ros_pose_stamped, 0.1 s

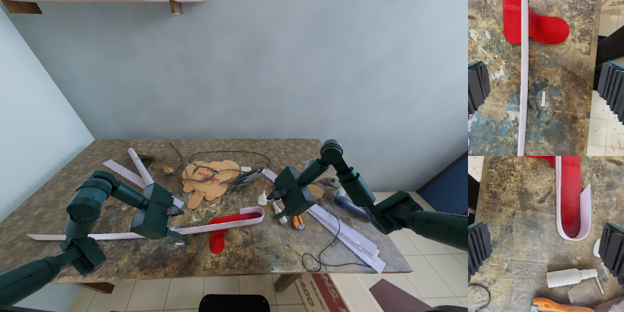R 395 -155 205, -3 43 -90, 99 15 4, 80. L 325 209 205, 7 -41 -91, -99 -15 0, 80. Base. Camera 55 1 775, 75 1 -66, 1 -100 0
right_pose: {position: {x: 0.3951, y: -0.1552, z: 0.2051}, orientation: {x: -0.632, y: -0.743, z: -0.157, w: 0.155}}
right_gripper: {position: 0.0800}
left_pose: {position: {x: 0.3246, y: 0.2092, z: 0.2046}, orientation: {x: 0.739, y: -0.638, z: 0.164, w: 0.139}}
left_gripper: {position: 0.0800}
base: {forward: 0.0000, left: 0.0000, turn_left: 0.000}

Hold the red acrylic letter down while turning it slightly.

right_pose: {position: {x: 0.3951, y: -0.1549, z: 0.2051}, orientation: {x: -0.632, y: -0.743, z: -0.157, w: 0.155}}
left_pose: {position: {x: 0.3248, y: 0.2091, z: 0.2048}, orientation: {x: 0.739, y: -0.638, z: 0.165, w: 0.138}}
base: {forward: 0.0103, left: 0.0028, turn_left: 0.000}
